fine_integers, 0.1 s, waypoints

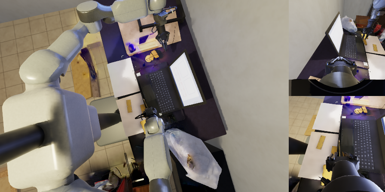R 377 12 66, -2 34 -94, 98 19 5, 30. L 590 370 191, 17 -62 -76, -97 -26 0, 5. Camera 345 -11 989, 3 13 -99, 97 -24 0
37743,1160,6609,-18270,-22300,-3760,2952,59043,36951,19145,20709,-15917,7631,545

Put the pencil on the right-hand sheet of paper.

37742,1430,5569,-18266,-22315,-3764,3050,59000,36970,19103,20686,-15925,7688,546
